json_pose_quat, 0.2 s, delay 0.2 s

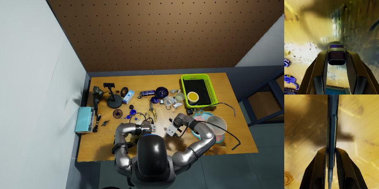R 223 -173 69, -16 15 -98, 66 75 1, 12. L 235 38 27, 4 16 -99, -100 7 -3, 21. Camera -10 50 1037, 47 -2 -88, -4 -100 1
{"right": {"position": [0.223, -0.173, 0.069], "rotation": [0.102, -0.351, -0.930, -0.042], "gripper": 0.012}, "left": {"position": [0.235, 0.038, 0.027], "rotation": [0.068, -0.682, 0.727, 0.044], "gripper": 0.021}}

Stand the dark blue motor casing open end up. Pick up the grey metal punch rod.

{"right": {"position": [0.225, -0.166, 0.076], "rotation": [0.116, -0.423, -0.897, -0.061], "gripper": 0.000}, "left": {"position": [0.243, 0.038, 0.029], "rotation": [0.116, -0.657, 0.740, 0.085], "gripper": 0.000}}
